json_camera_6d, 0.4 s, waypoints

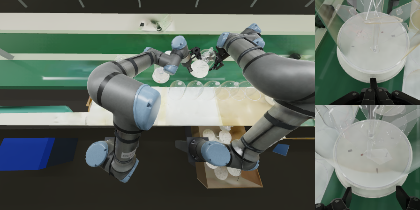R 417 -320 799, -51 40 76, -25 -92 32, 76. L 264 -286 778, 49 16 85, 27 91 -32, 0. Camera 755, 1 -33 -94
{"right": {"position": [0.417, -0.320, 0.799], "rotation": [-0.826, 0.031, -0.562, -0.249, -0.915, 0.316], "gripper": 0.076}, "left": {"position": [0.264, -0.286, 0.778], "rotation": [0.827, -0.389, -0.407, 0.269, 0.908, -0.322], "gripper": 0.000}}

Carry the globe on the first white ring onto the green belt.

{"right": {"position": [0.412, -0.314, 0.834], "rotation": [-0.826, 0.009, -0.563, -0.230, -0.918, 0.322], "gripper": 0.075}, "left": {"position": [0.264, -0.279, 0.812], "rotation": [0.831, -0.356, -0.428, 0.228, 0.919, -0.321], "gripper": 0.000}}
